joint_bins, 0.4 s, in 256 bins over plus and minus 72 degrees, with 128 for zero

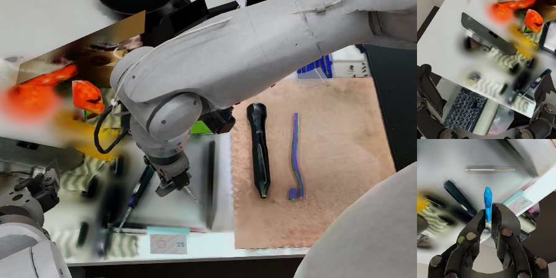R joints 2 -92 -26 -65 172 22 -63, 404 44 76, 0 0 -100, -100 -7 0, 7. L joints 89 -85 -94 -126 79 -8 -63, 459 251 222, 81 -11 -57, -14 -99 -1, 121. Camera 74 194 842, 41 -28 -87, -57 -82 0

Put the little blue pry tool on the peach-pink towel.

134 146 124 99 120 127 134 0 128 128 128 128 128 128 128 255
